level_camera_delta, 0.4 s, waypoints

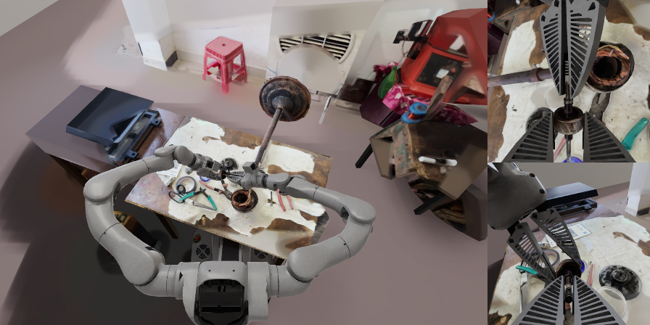R -49 1145 667, -72 55 42, 57 14 81, 12. L -95 1160 686, 51 84 19, -25 36 -90, 44. Camera 1335, 2 84 55, 100 -2 0

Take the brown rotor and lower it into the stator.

R500500500500500500488 L500500500500500500531
